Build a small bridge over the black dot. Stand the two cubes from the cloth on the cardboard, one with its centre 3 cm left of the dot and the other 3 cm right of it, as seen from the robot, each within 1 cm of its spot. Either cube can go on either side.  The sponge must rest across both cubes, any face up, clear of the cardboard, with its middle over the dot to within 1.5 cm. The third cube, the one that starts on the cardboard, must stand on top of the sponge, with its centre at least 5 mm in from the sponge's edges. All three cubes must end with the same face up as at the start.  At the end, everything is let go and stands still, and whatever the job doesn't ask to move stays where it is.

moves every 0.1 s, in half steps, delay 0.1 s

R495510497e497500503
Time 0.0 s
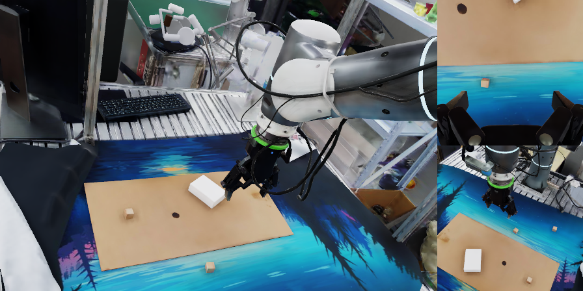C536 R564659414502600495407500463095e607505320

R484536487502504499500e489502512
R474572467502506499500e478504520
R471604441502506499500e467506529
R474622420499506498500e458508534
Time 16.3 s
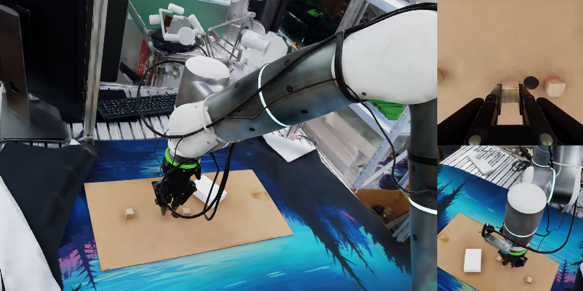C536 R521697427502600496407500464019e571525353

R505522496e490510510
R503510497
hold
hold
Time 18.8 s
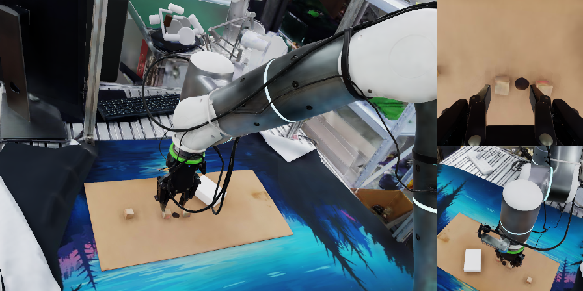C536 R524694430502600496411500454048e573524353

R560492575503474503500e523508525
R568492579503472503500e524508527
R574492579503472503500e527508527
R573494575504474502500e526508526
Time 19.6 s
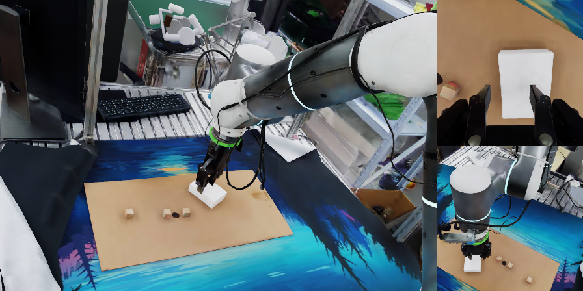C536 R547691454500600499439499420048e582526361

R516500513e504502505
R504500505
hold
hold
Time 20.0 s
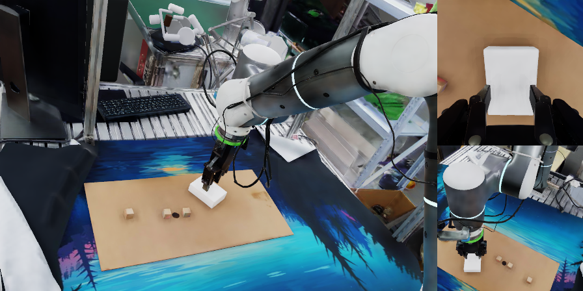C536 R550691456500600500441500419048e583526362

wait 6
R498508501500500500540
R498514501500500500540
R502518499498500501540
R500518497498500501532
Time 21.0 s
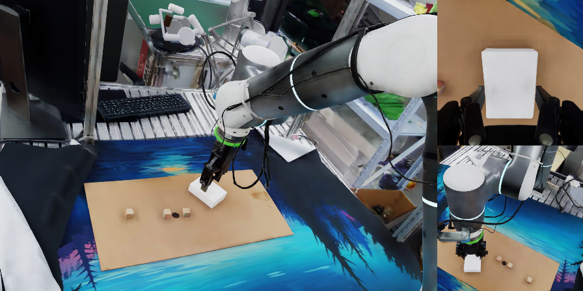C536 R550693457500600500441500419069e583527363

R503516500500500500519
R502514499499500498506
R503512497
R502512499
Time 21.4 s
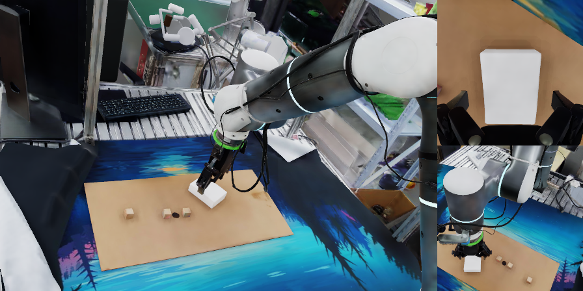C536 R550695457500600500441500419094e582529364

R500510500
R500508500
R500508500
R501506502
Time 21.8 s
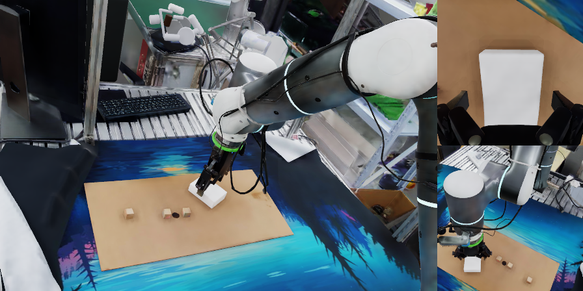C536 R550697456500600499441499419095e581530365

R503506500
R501506502
R501506502
R502506499
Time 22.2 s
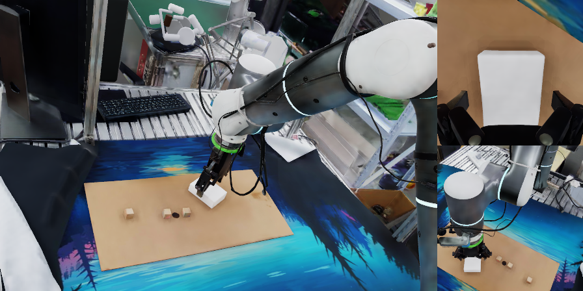C536 R550699456500600499441499419095e581530366

R501506502
R500506500
R502506499
R502506499
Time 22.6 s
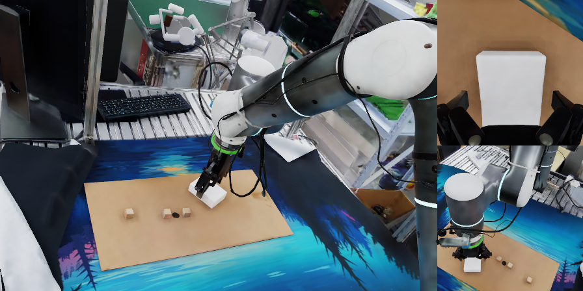C536 R550700457500600499441500419095e581531366

R502506499
R502506499
R502504499
hold
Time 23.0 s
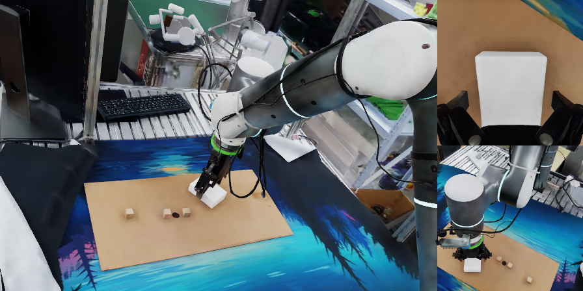C536 R550700456500600499441499419095e580531366

hold
hold
R500500500500500500460
R500500500500500500460
R500500500500500500460
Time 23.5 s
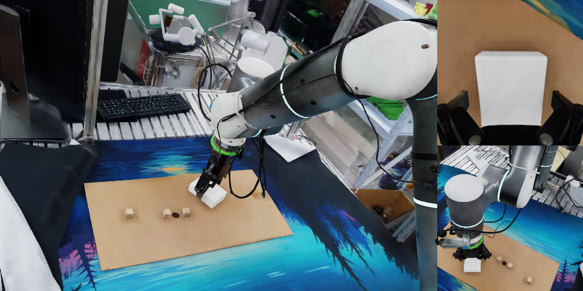C536 R550700456500600499441500419086e580531366

R500500500500500500460
R500500500500500500460
R500500500500500500460
R500500500500500500460
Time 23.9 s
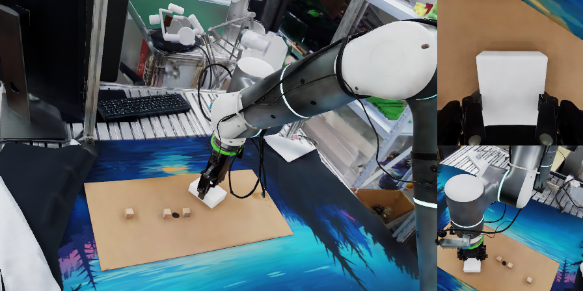C536 R550700456500600499441500419060e580531366

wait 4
R500488500
R500476500
R500468503
R498464504
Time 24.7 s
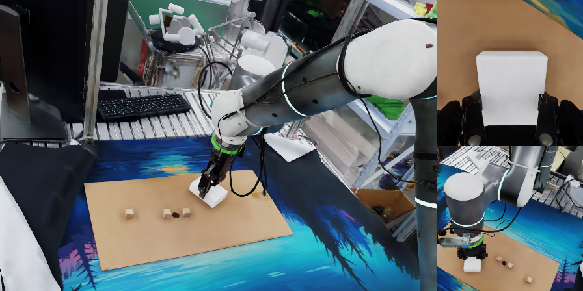C536 R550698456500600499441499419060e581530365

R500468503
R498478504
R500490503
hold
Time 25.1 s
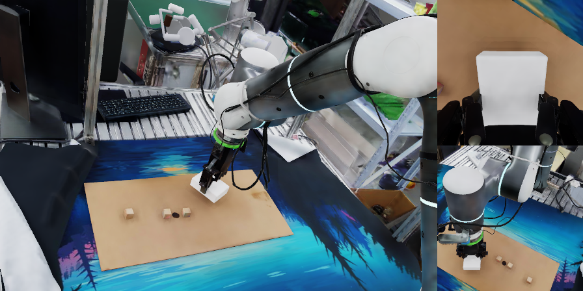C536 R550694457500600499441500419060e582528363

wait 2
R497498497500496500490e499496496
R485498484500484500490e495494491
R469496468500468500490e491488482
R453496451500452500490e486484473
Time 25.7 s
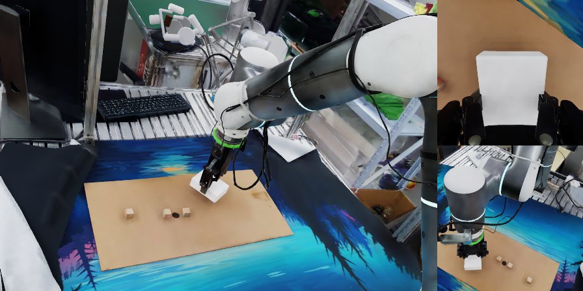C536 R549693455500600499449500414060e582527362

R441494440500442500490e484482467
R438494429500438500490e484480464
R437494425500434500490e484480461
R442494421500434500490e484480461
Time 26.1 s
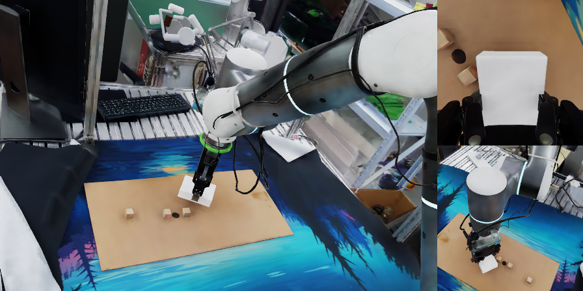C536 R539692445500600500489500401060e579524357

R448494426500440500490e487482464
R457496434500450500490e491484469
R469498448500462500490e493488475
R480498465499476498490e495494484
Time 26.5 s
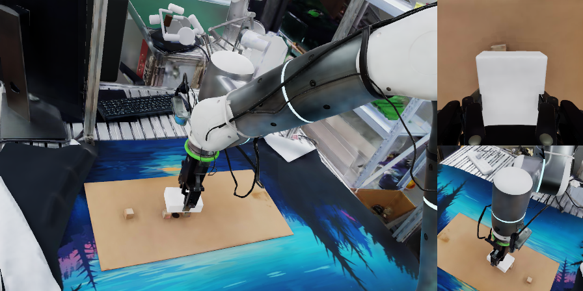C536 R529691431500600500533500406060e577521351

R489500483500492500490e497498493
R496500495
hold
hold
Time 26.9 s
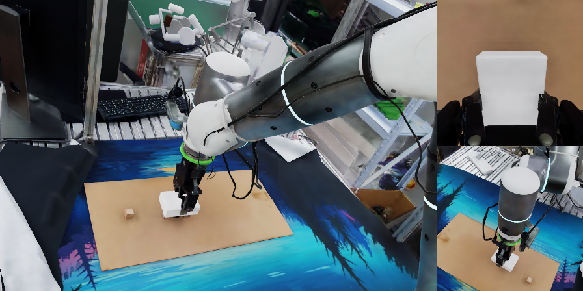C536 R528691429500600500536500407060e577520349

hold
hold
R499508498e495504507
R499524498e487512513
R502532499e485516517
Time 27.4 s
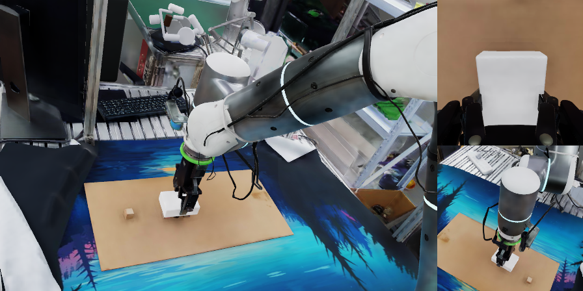C536 R528692430500600501536501407060e577520349

R505526493e489512512
R503512495
R502504499
hold
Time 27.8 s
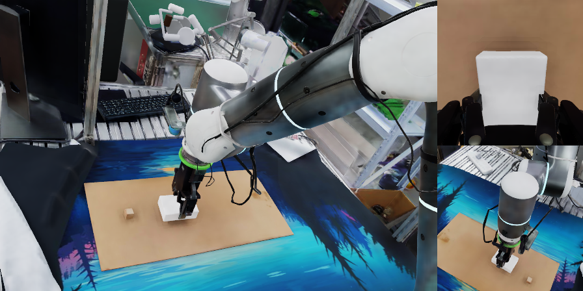C536 R528695429500600500536500407060e575522351

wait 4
R500500500500500500535
R500500500500500500535
R500498500500500500535
R500498500500500500527
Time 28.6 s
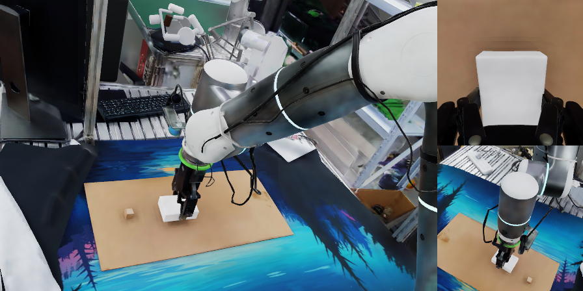C536 R528695429500600500536500407074e575522351

R500486500500500500514
R500474500
R497466503
R495468504
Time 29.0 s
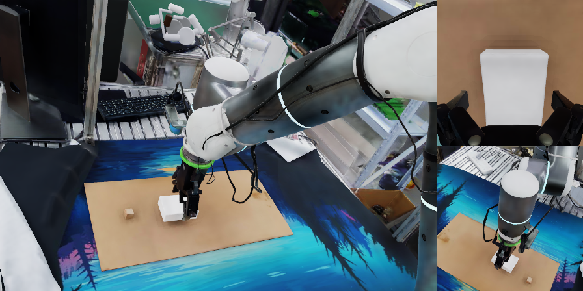C536 R529693429500600500536500407094e576521350

R495480504
R497492503
hold
hold
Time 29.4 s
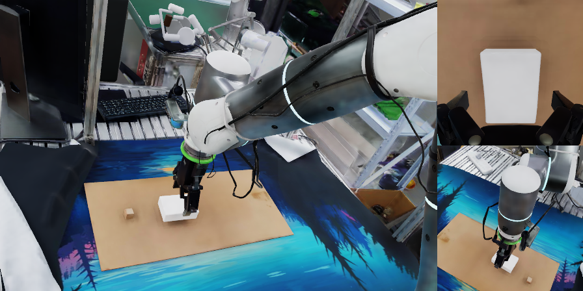C536 R528690429500600500536500407094e577520349

hold
Re501500502
R496498498499506498500e498500501
R492498499500512500500e496502501
R483498501500516500500e493502501
R479502496500524500500e490504500
R473502496500528500500e488506502
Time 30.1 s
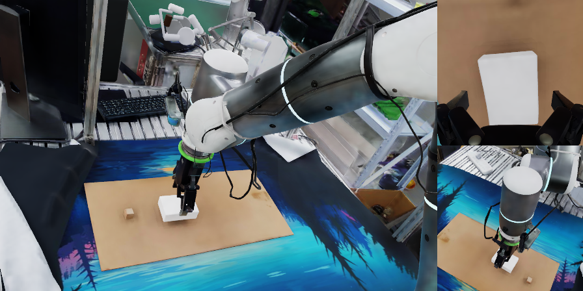C536 R526690429500600500525500403094e577520349

R469502494500530500500e486506501
R467502494500534500500e484506500
R462502492500536500500e482506499
R461504490500540500500e482508499
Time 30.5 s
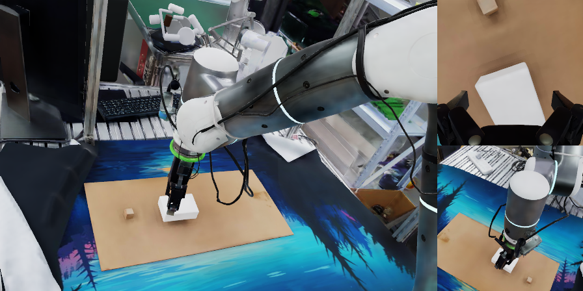C536 R521690428500600500499500400094e574521349

R460504491500542500500e482508499
R460504489500542500500e480508501
R457502488500542500500e480508498
R457502488500542500500e479508499
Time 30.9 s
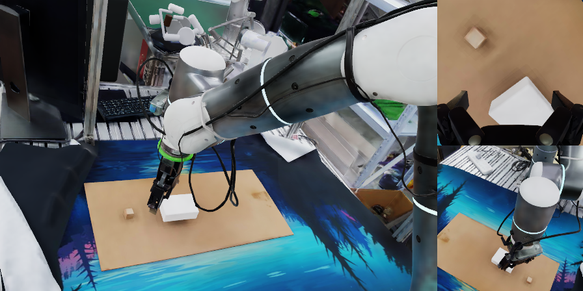C536 R513690426500600500465500406094e571522348

R457502488500542500500e479508499
R460504489500540500500e480508498
R462504487500538500500e480508498
R464504488500538500500e480508498
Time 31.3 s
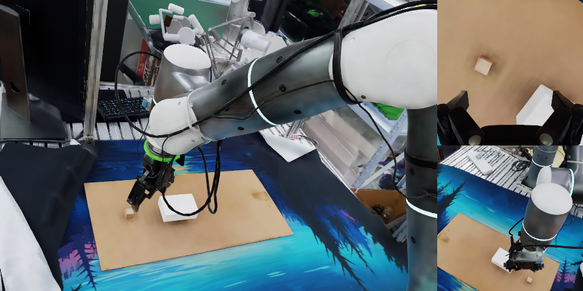C536 R505691423500600500433500426094e567524348

R466504486500536500500e482508497
R470502488500532500500e483508498
R473502489499526498500e485506497
R475502492500522500500e486506498
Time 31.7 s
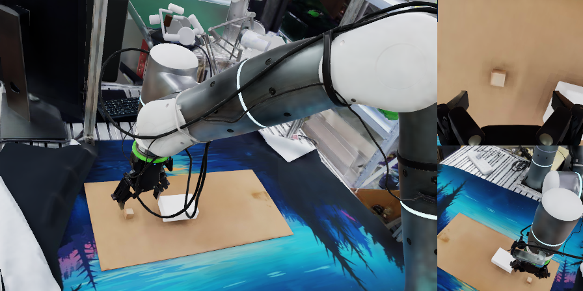C536 R500691421500600500418500443094e564525347

R478502495500520500500e489506499
R485502494500514500500e492504499
R490502498500506500500e494502499
R496500498e497502500
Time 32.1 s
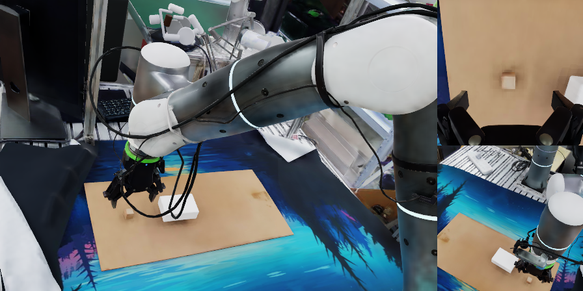C536 R496691420500600499411500454094e563526347

hold
hold
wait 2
R500508500500502500460
R500514500500502500460
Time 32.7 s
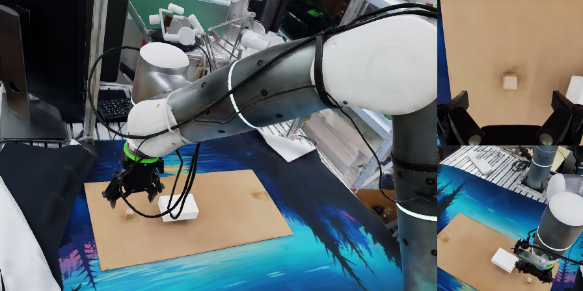C536 R496692420500600500411500455094e562526347

R500518500500500500460
R502518499500500500471
R502518499500500500488
R504516499499500498494
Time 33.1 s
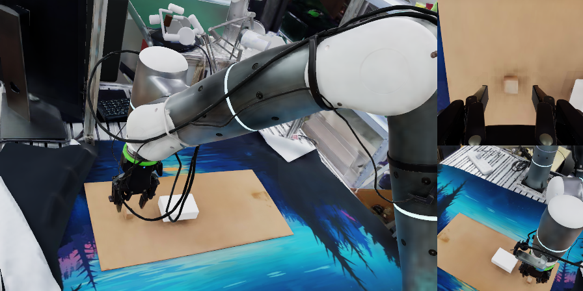C536 R496694420499600500411499455048e561527348

R504514499
R501512502
R501510502
R501510502
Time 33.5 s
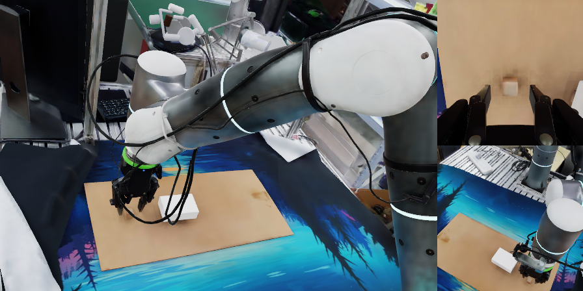C536 R496696420500600499411500455048e560528349

R500508500
R500508500
R500508500
R500508500
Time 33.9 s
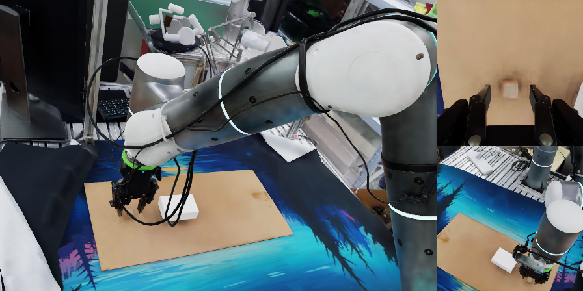C536 R496698420500600499411500455048e559529349

R500508500
R500508500
R500508500
R500508500
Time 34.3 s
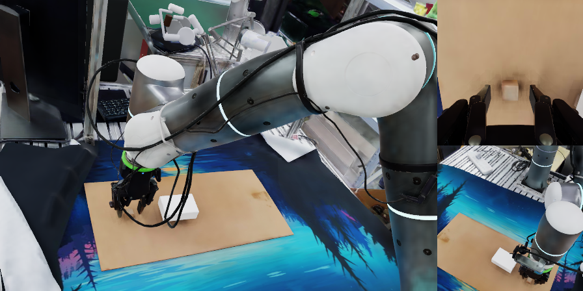C536 R496699420500600499411500455048e559529349

R500508500
R500508500
R500508500
R500506500
